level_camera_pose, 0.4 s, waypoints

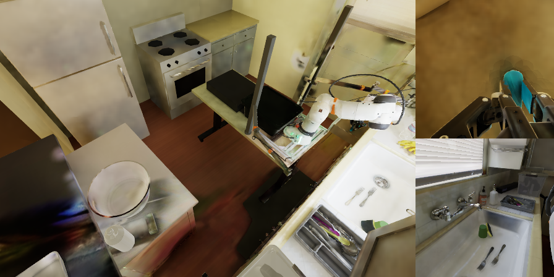R 1307 1318 1164, 1 99 -16, -27 16 95, 21. Camera 1348, 0 78 62, 100 0 0
R827829541501599484473516595021

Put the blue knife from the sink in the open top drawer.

R827831541501598481473518595000
